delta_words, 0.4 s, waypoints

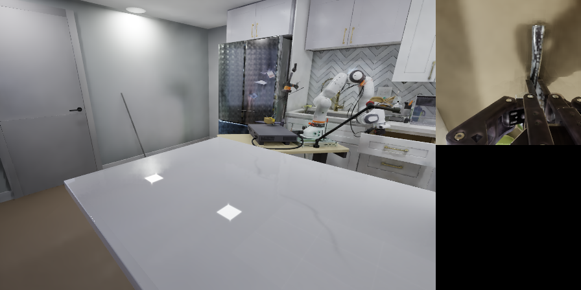R 1484 590 1779, 18 97 -19, 72 0 69, 8. Camera 404, 0 31 95, 100 0 0

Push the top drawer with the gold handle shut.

R left 3 up 9 away 1 tipaway 0 open 26
